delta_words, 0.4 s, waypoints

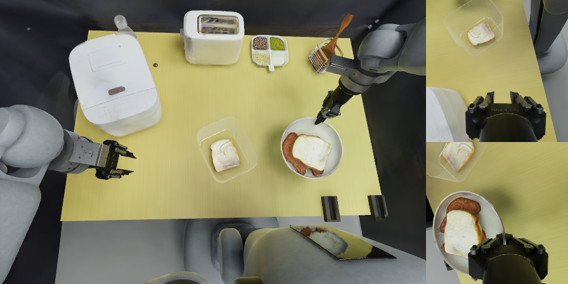R 395 708 264, -8 96 -25, 33 26 90, 6. L -185 637 101, 30 95 4, -14 9 -99, 35. Camera 846, 6 96 26, 100 -6 0

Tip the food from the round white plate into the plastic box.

R left 60 up 34 near 1 tipaway 2 ccw 18 close 6 L tipaway 0 open 1
